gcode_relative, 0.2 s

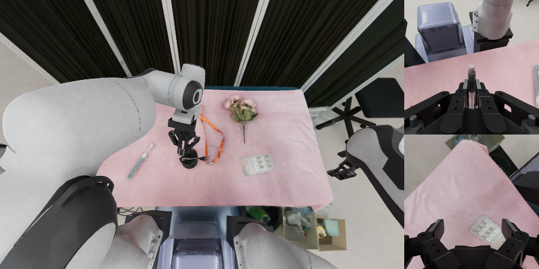R 302 -482 276, 0 0 -100, -79 62 0, 85. L 332 90 208, -66 12 -74, 18 98 0, 9. Camera 144 4 849, 39 1 -92, 6 -100 1

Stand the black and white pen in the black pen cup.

T2 G91 G1 X0.2 Y0.1 Z-32.3 A0.2 B0.2 C0.0 S0.1
